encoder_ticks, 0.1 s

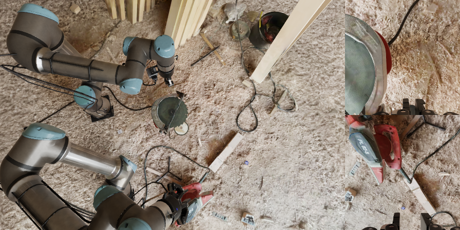R joints 44 -127 110 -96 -70 -41, 377 -344 438, 49 -2 -87, 3 100 -1, 30. L joints 63 -95 101 -95 -90 -32, 462 190 298, 0 0 -100, -9 100 0, 11. Camera 370 -195 1172, 7 22 -97, 95 -30 0
2549,607,3297,959,1247,1587,30,2769,962,3192,964,1023,1688,11

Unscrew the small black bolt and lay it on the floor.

2549,607,3297,959,1247,1587,30,2803,1006,3221,892,1023,1704,0
